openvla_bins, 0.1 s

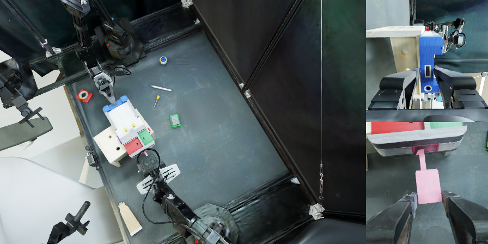R -112 158 884, -33 -38 86, 88 -45 14, 26. L -278 -72 962, 56 79 -23, 1 -29 -96, 22. Camera 1037, 0 -30 -95

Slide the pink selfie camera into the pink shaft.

127 126 128 128 128 128 0 128 128 128 128 128 128 0
